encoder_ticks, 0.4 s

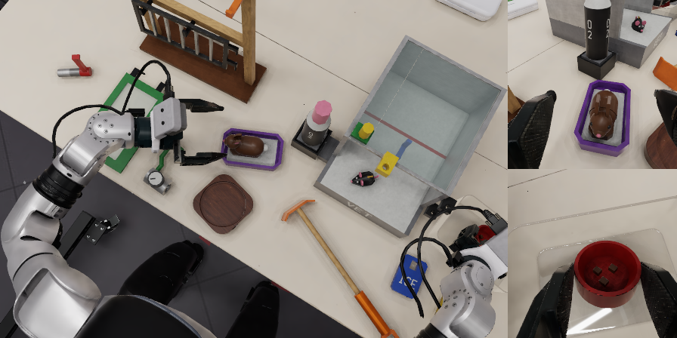R joints -49 -47 3 32 56 55 -20, 406 -332 51, 68 -24 -69, -34 -94 -1, 50. L joints -14 49 0 -5 -38 19 -48, 322 142 104, 58 -77 -26, -80 -60 0, 77. Camera 145 -36 849, 20 12 -97, 52 -85 0
1491,1519,2087,2410,2684,2678,1825,50,1886,2608,2051,1989,1616,2270,1502,77

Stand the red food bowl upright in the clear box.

1498,1525,2099,2429,2668,2652,1840,9,1886,2608,2051,1989,1616,2270,1502,76
